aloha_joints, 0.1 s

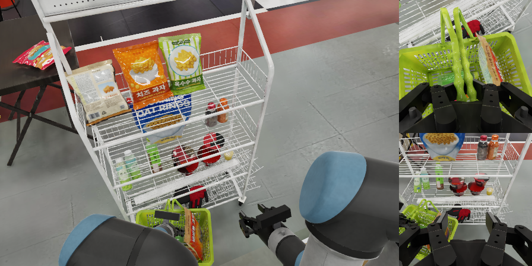R joints -217 -60 162 -241 -60 -24, 438 -261 828, 82 0 -58, 0 -100 0, 58. L joints -217 -28 111 -201 -86 -6, 588 -14 553, 41 -23 -88, -50 -86 0, 0. Camera 160 24 1656, 60 -23 -77, -37 -93 -1
[-3.794, -0.496, 1.939, -3.500, -1.508, -0.112, 0.00, -3.787, -1.042, 2.834, -4.210, -1.056, -0.411, 0.68]

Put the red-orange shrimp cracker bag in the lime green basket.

[-3.791, -0.214, 1.797, -3.641, -1.510, -0.109, 0.00, -3.787, -1.042, 2.834, -4.210, -1.056, -0.410, 0.68]
